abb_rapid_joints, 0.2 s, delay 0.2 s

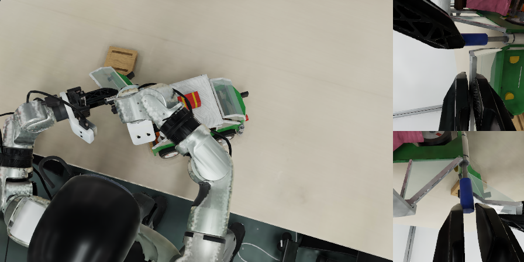R joints -105 -10 62 35 -45 -58 59, 311 119 151, 40 30 -87, -60 80 1, 13. L joints -11 41 24 0 23 -54 -48, 298 166 142, 69 -68 -25, -22 13 -97, 5. Camera 55 -128 928, 28 11 -95, 36 -93 0
T_ROB_R: MoveAbsJ [-105.4,-9.7,61.6,34.7,-44.8,-57.5,59.0], vmax, fine, tool0;
T_ROB_R: g_MoveTo 12.5;
T_ROB_L: MoveAbsJ [-11.0,41.2,24.4,-0.4,23.4,-54.2,-47.5], vmax, fine, tool0;
T_ROB_L: g_MoveTo 4.9;

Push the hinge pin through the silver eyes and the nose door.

T_ROB_R: MoveAbsJ [-103.2,-9.0,62.9,33.6,-47.8,-55.8,57.5], vmax, fine, tool0;
T_ROB_R: g_MoveTo 0.0;
T_ROB_L: MoveAbsJ [-11.0,41.2,24.4,-0.4,23.4,-53.9,-47.6], vmax, fine, tool0;
T_ROB_L: g_MoveTo 0.0;
